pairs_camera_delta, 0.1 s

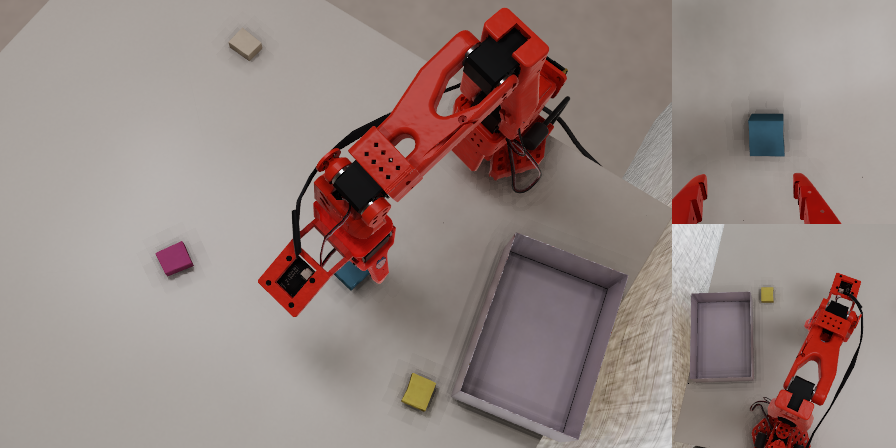R 18 27 736, -1 32 95, -68 -70 22, 42. Camera 766, 0 -31 -95

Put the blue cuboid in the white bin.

position x=-2 y=+2 z=+7 rotation rx=+1.0 ry=+0.8 rz=-1.5 grip=+1
